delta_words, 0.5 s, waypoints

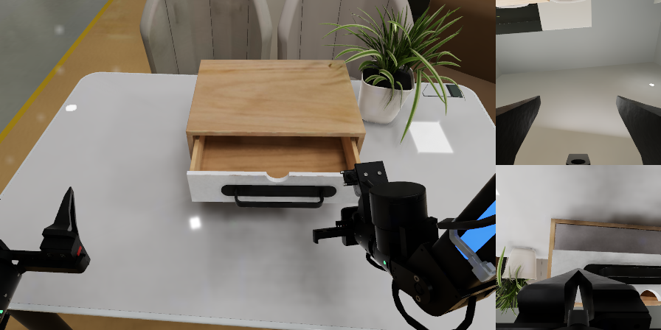R 171 513 367, -10 59 80, -99 0 -13, 0. L -243 312 248, 2 -2 100, -100 -7 2, 84. Camera 669, -1 73 69, 100 1 0

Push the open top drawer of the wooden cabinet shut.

R right 1 up 1 away 17 tipaway 0
